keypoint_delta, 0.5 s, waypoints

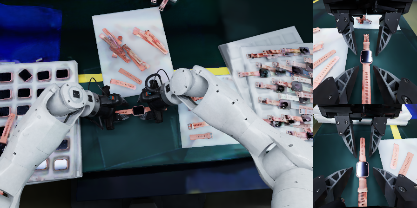R 1 823 235, -57 82 -8, -14 0 99, 52. L -56 826 227, 63 77 9, 15 0 -99, 36. Camera 851, 6 95 29, 100 -6 0

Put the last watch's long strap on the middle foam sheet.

R497515500502501495500501504 L504514501499501500499501500
